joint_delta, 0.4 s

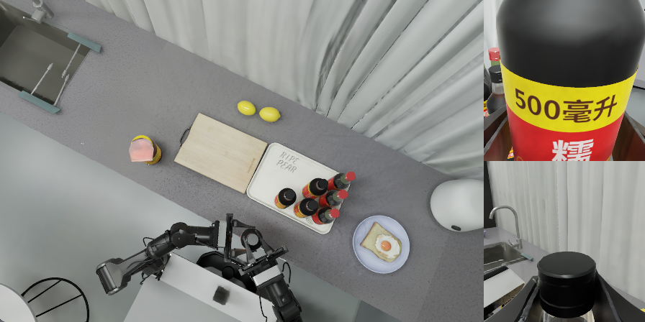R joints 48 67 -87 12 19 -9, 236 -8 436, 62 78 5, 78 -62 -2, 30. L joints -34 68 -72 -65 38 64, 231 -11 318, 38 -91 -19, -92 -38 -1, 64. Camera 228 19 1418, 19 9 -98, 43 -90 0

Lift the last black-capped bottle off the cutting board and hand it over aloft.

R497487487519477499470 L513502514465526510534
